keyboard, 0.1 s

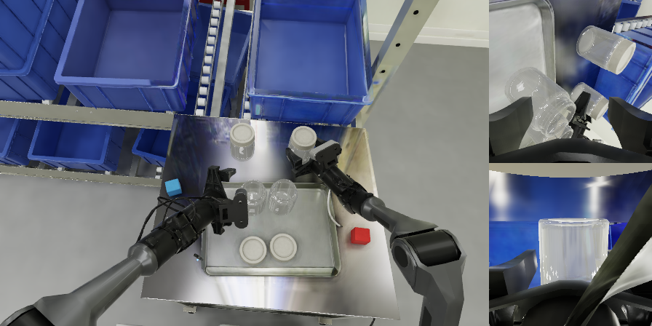R 180 770 474, -48 24 84, -87 0 -49, 83. L -30 692 299, 42 62 66, -5 -71 70, 85. Camera 819, 1 88 48, 100 -1 0

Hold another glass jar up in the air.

R> x25 L> d8 r5 s9 k1 e2 j1
